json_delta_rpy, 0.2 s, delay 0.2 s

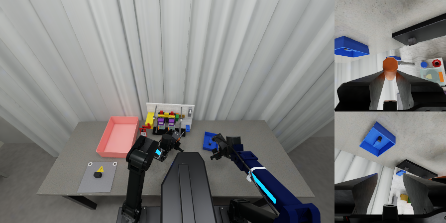R 310 -223 243, 62 9 -78, -36 91 -19, 44. L 433 11 148, 69 -51 -51, 63 77 8, 19. Camera -105 74 996, 70 1 -72, -1 -100 -1

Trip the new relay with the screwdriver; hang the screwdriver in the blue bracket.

{"right": {"grip": 0.54}, "left": {"position": {"x": 3.5, "y": -5.3, "z": 2.4}, "rotation": {"roll": 6.7, "pitch": -2.9, "yaw": -3.9}, "grip": 0.00}}
